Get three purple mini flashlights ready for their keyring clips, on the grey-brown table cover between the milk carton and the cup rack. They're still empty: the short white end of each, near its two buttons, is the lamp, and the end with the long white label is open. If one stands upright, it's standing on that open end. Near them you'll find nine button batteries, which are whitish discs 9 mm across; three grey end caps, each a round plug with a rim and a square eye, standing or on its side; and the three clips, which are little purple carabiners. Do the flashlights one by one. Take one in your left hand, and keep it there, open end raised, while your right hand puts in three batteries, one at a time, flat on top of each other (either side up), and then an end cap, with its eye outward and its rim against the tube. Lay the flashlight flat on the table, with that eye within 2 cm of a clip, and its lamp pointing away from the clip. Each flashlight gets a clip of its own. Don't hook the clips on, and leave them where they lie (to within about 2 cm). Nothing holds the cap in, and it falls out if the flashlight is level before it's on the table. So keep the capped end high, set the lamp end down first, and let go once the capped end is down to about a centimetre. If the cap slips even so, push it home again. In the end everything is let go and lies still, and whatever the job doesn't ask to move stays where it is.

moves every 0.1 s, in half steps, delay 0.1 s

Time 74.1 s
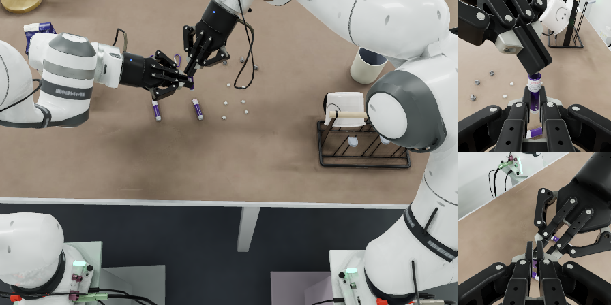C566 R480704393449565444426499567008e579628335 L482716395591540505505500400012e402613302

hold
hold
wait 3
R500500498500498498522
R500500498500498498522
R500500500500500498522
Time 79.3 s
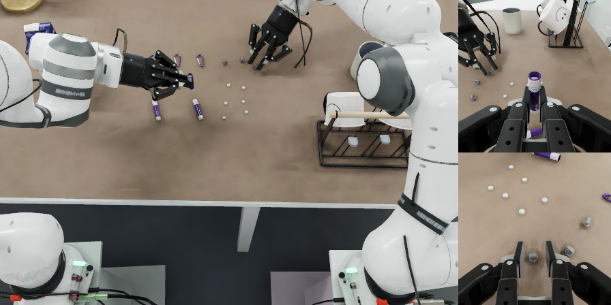C566 R522744427449564443427503568030e588655360 L482716395591540505505500400012e402613302

R506512499506496503500
R506506499508496503500
R506504499508496503500
R507502497506496501500
R505500495
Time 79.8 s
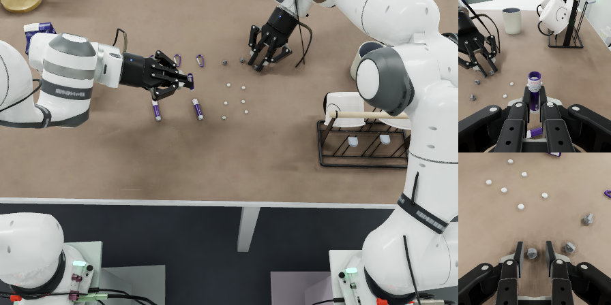C566 R522746427449565443426500567030e588655360 L482716395591540505505500400012e402613302

R505498495
R505498495
R505498495
R503498494
R503498494
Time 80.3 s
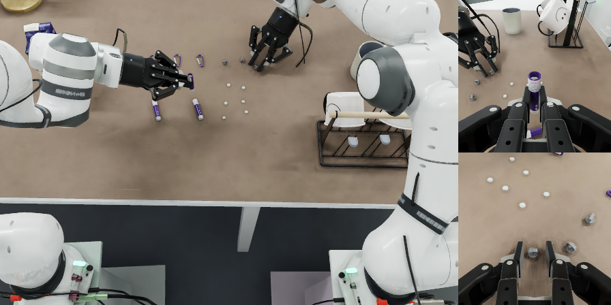C566 R522746427450566444425500566030e588655360 L482716395591540505505500400012e402613302

hold
hold
hold
hold
hold
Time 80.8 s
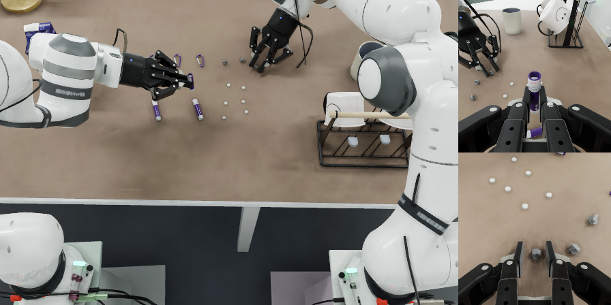C566 R523746426450566444425500566030e589654359 L482716395591540505505500400012e402613302

hold
hold
hold
R496498501
R496498501
R496498501
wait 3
R500500502500502502471
R502500500500502502471
R502500500500500502472
R500500500500500502488
R498500500500500502490
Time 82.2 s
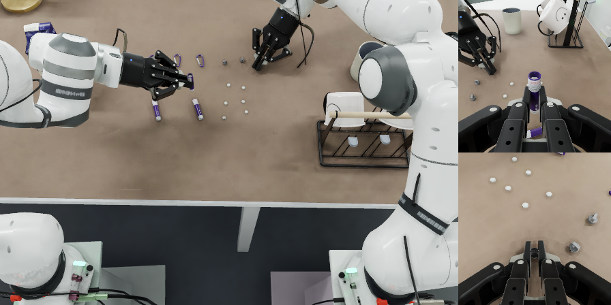C566 R523746427450566444425500567011e589654359 L482716395591540505505500400012e402613302

R498500498498500500490
R498500498498500500490
hold
R496488497
R494474497
R482446487
R471418480
R450398465
R434388452
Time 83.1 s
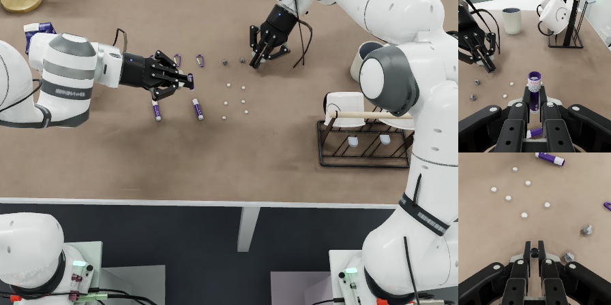C566 R520740425450565443424498565011e588651358 L482716395591540505505500400012e402613302

R424390439498506498490
R421394430496506497490
R421400428497506495490
R421402432499506496490
R420404436499508496490
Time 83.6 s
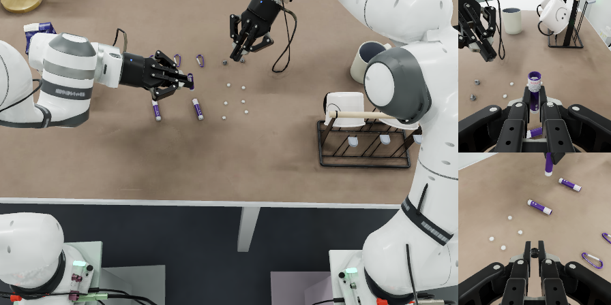C566 R506720416450565443423498564011e586641350 L482716395591540505505500400012e402613302

R420406438498508498490
R420406440498508498490
R420406440498508498490
R433414446498508498490
R446420450498508498490
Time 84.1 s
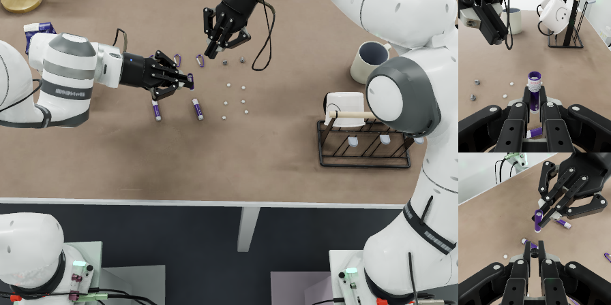C566 R491702404451565443423498564011e582633342 L482716395591540505505500400012e402613302

R456450451498508498490
R458476452496508497490
R464502457496508497490
R467520463496508499490
R477516477496508499490
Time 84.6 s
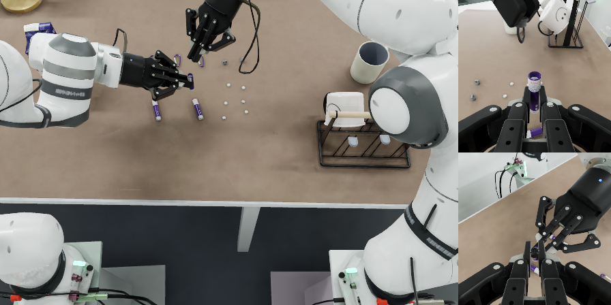C566 R483696396451566443423499564012e581629337 L482716395591540505505500400012e402613302

R486518486498508500490
R493516493498508500490
R492510497498508500490
R492510497500508502490
R492510499500506502490
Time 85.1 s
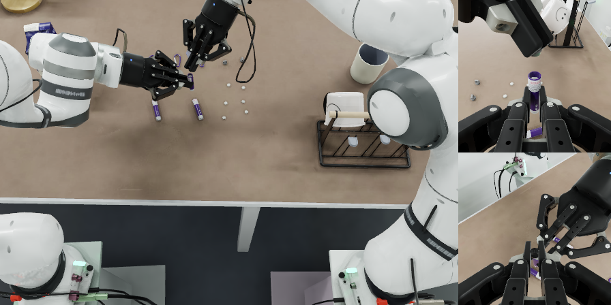C566 R481700394452566443424500565012e580629336 L482716395591540505505500400012e402613302

R492510499
R494510497
R492510499
R492508501
R492508501
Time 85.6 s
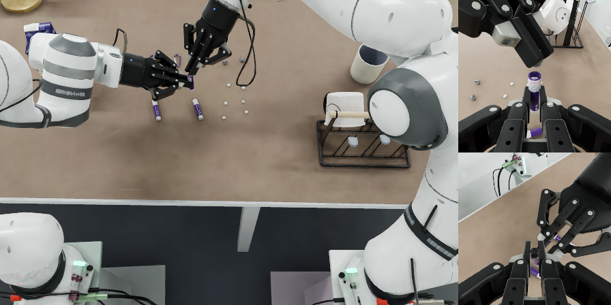C566 R481703393451566443424501565012e580629336 L482716395591540505505500400012e402613302

R492504501
R492500503
R492498503
R492498503
R492498503
